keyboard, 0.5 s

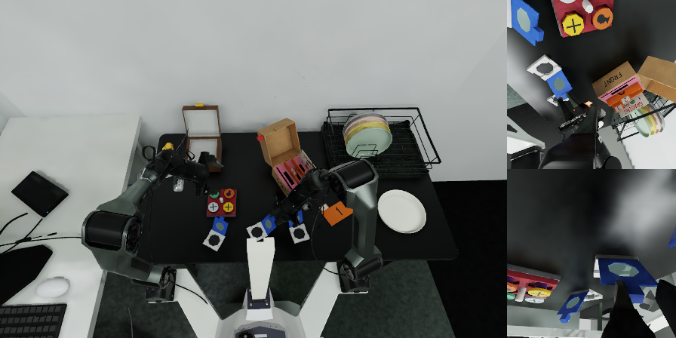R 73 1008 383, -50 83 -24, 46 2 -89, 29. L -129 834 462, 56 80 22, 8 -32 95, 77. Camera 1078, -1 86 51, 100 1 0

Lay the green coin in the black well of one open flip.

R> d8 r13 w4 L> a2 f13 w3 e4 j3 x2
